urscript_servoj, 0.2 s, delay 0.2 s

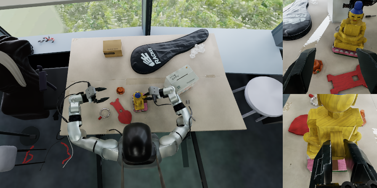R joints -54 -48 30 14 33 15 74, 304 -51 118, -4 89 -46, 100 5 0, 16. L joints -53 79 -34 26 -64 6 -78, 317 176 192, 28 -92 -28, -96 -29 0, 54. Camera 3 -15 1039, 33 -2 -94, -6 -100 0
servoj([-0.9443, -0.8409, 0.5189, 0.2401, 0.5757, 0.2666, 1.2856]) # right
rq_move(205) # right
servoj([-0.9220, 1.3833, -0.5960, 0.4509, -1.1232, 0.1122, -1.3543]) # left
rq_move(86) # left

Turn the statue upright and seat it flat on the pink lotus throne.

servoj([-0.9289, -0.8217, 0.5309, 0.2660, 0.5529, 0.2335, 1.2774]) # right
rq_move(255) # right
rq_move(88) # left
